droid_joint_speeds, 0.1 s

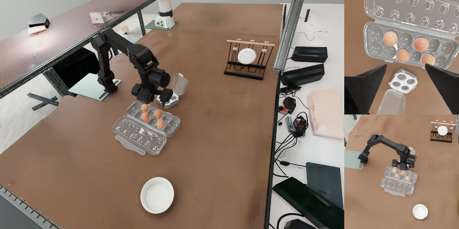R joints -14 119 103 -74 0 74, 392 -92 107, 2 0 -100, -100 -5 -2, 86. Camera 752 -531 651, -35 56 -75, 90 42 -11

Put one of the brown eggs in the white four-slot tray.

[-0.07, 0.17, 0.10, -0.10, -0.01, 0.24, 0.00]
